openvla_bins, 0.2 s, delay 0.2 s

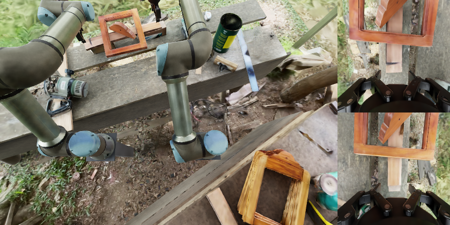R -83 -609 1035, -1 28 96, -33 -91 26, 87. L -522 -462 998, -1 29 96, 33 91 -27, 87. Camera 984, 1 -28 -96

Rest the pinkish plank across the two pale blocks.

done
